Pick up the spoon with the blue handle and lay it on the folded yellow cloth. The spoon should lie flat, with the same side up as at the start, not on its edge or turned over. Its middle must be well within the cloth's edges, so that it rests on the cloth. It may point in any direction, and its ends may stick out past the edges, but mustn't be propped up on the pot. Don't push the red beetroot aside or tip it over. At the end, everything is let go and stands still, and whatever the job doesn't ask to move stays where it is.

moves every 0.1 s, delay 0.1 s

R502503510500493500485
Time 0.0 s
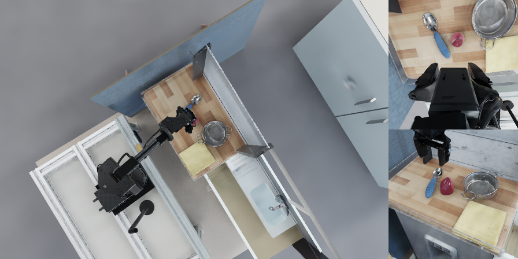C588 R489791273500600504460496591051

R506505520499487499485
R507518531499478498491
R508529537499473498500
R507538528498476499500
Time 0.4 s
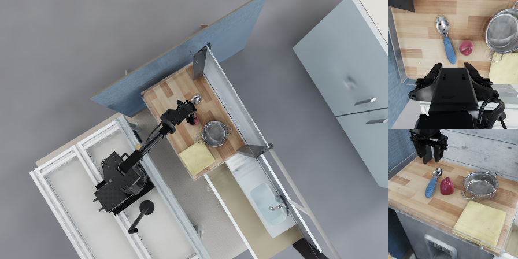C588 R490797283500600504438497578037

R505543519498481499500
R504535508497490499500
R503527503497496499500
R502514501
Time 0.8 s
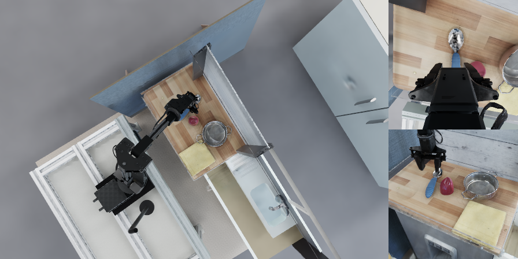C588 R491810288501600503426499567037

R502505500
R503500500
R502500499
R502500499
R503501500
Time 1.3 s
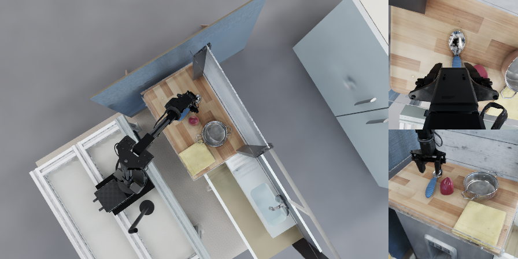C588 R491811288502600502425500567037

R502500500
hold
hold
hold
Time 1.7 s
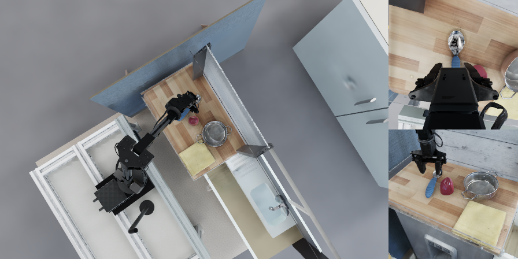C588 R491811288502600502425500566037

R501508499
R501516499
R501518499
R499518497
R498514498
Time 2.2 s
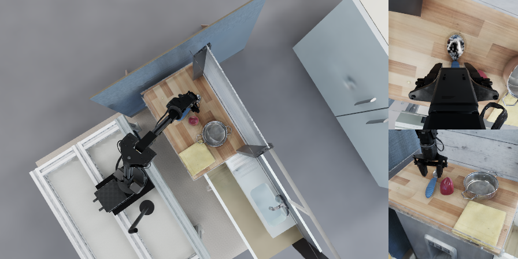C588 R492816289503600503425501566037

R498511498
R498507498500500501463
R498504499500500501463
R498502499500500501478
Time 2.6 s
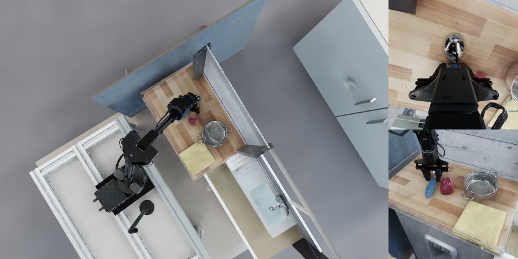C588 R492819288503600502425501566018

R498502499500500501482
R498502499500500501482
R498502499500500501482
R499493499
R499483499
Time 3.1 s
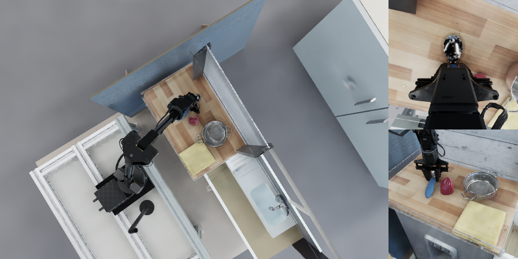C588 R492819288503600502425501566018

R499472499
R501463501
R502473503
R504485504502501498490
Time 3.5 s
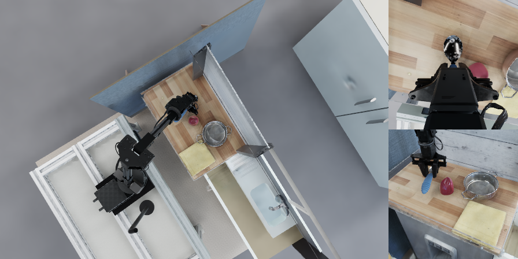C588 R490810287500600500424500565018

R503494502
R503495502
R503495502
R503494502
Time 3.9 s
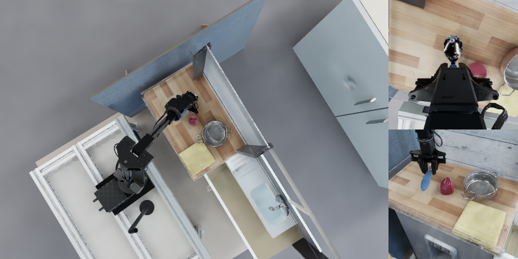C588 R490810287500600500424500565018

R502496501
R501497501
R500498501
hold
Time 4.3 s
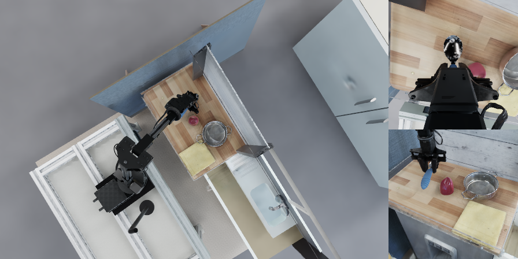C588 R491809288501600501425500566018

hold
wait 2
R503495490500507500490
R505490480500514500490
R509485463500522500490
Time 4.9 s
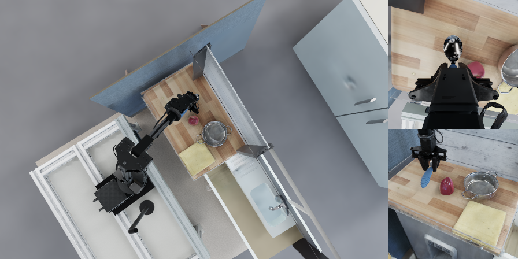C588 R493806286502600503431500572018

R510485449499528500490
R512487442500531500490
R513490439500530501490
R513499438500531501490
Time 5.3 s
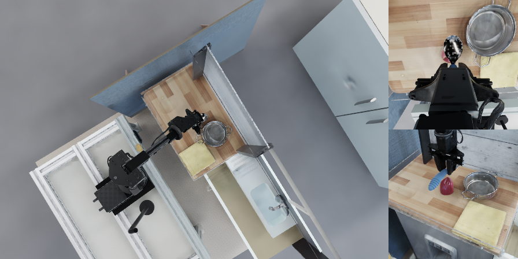C588 R498801265503600501464500593018

R512506438500531501490
R511520442500531501490
R510530448500532501490
R505534463500526502490
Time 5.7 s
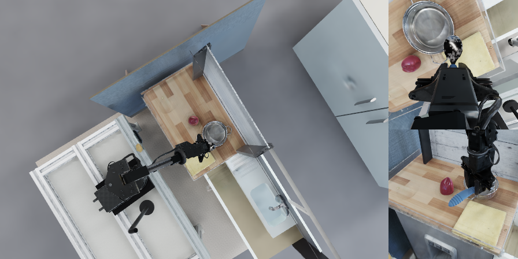C588 R504805244505600500505500600018

R500536475500521503490
R497529487500512503490
R495522493500504503490
R495514497
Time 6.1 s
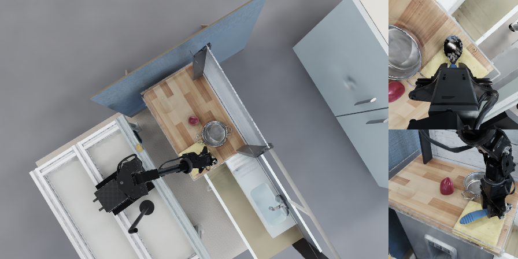C588 R506815237504600499523500597018

R495510498
R495507499500501502533
R496506500500501502533
R496504499500500501527
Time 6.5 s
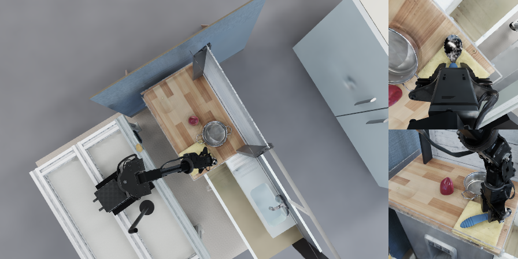C588 R505816237504600499524500597043

R495502499500500502507
R496493499
R496485500
R498472500
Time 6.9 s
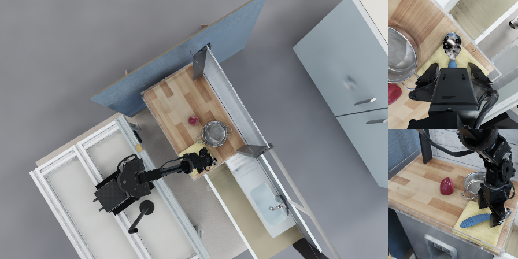C588 R504814237501600499524501597050

R500464500
R502464500
R502468500
R501482500
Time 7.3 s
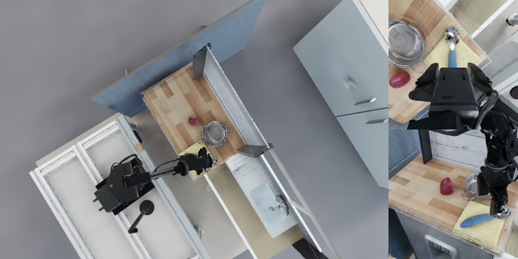C588 R503801237500600499524501597050

R502494499
hold
hold
hold
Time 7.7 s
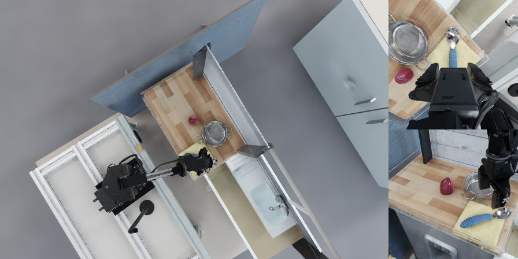C588 R504799237501600500524500597050

hold
hold
hold
hold
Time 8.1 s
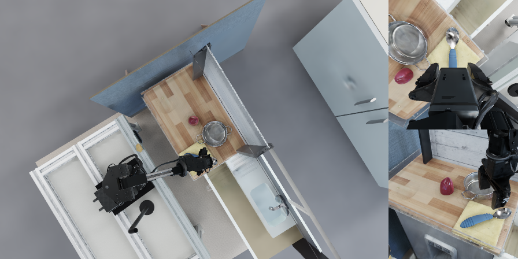C588 R504799237501600500524500597050

hold
hold
hold
hold
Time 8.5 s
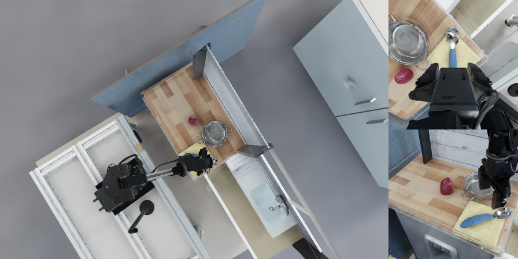C588 R504799237501600500524500597050

hold
hold
hold
hold
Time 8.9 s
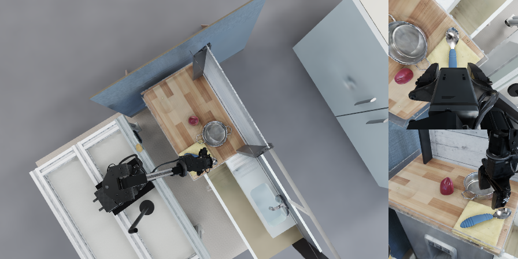C588 R504799237501600500524500597050

done
